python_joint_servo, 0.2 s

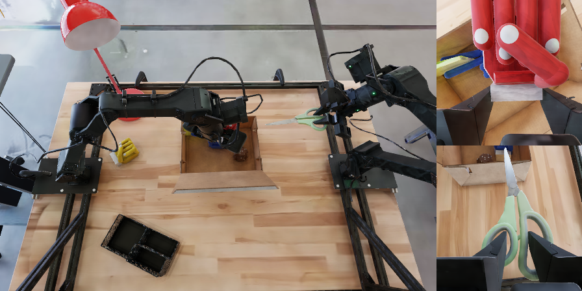R joints -64 51 48 -68 -25 -55, 125 -316 172, 7 50 -86, 100 -8 4, 24. L joints 7 124 112 -65 -7 -52, 81 -9 126, 14 -21 -97, -51 -85 11, 49. Camera -253 8 834, 40 -2 -92, -2 -100 1
right.servo_j([-1.109, 0.892, 0.845, -1.188, -0.433, -0.966])
right.gripper.move(0.024)
left.servo_j([0.131, 2.161, 1.960, -1.135, -0.117, -0.901])
left.gripper.move(0.049)

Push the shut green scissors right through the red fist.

right.servo_j([-0.940, 0.883, 0.843, -1.149, -0.332, -0.742])
right.gripper.move(0.000)
left.gripper.move(0.005)
